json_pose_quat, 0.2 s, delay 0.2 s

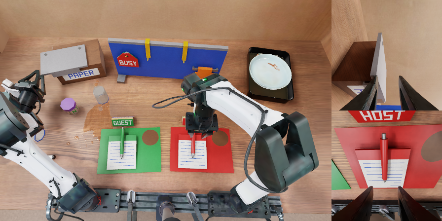R 214 -112 97, -20 1 -98, -5 -100 0, 35. L 437 495 122, 100 -9 -4, 3 -5 100, 30. Camera -47 1 799, 45 0 -89, 1 -100 1
{"right": {"position": [0.214, -0.112, 0.097], "rotation": [0.004, -0.994, 0.027, 0.101], "gripper": 0.035}, "left": {"position": [0.437, 0.495, 0.122], "rotation": [0.501, 0.542, 0.474, 0.480], "gripper": 0.030}}

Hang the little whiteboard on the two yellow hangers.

{"right": {"rotation": [0.003, -0.995, 0.026, 0.101]}, "left": {"position": [0.437, 0.493, 0.107], "rotation": [0.513, 0.538, 0.486, 0.460]}}
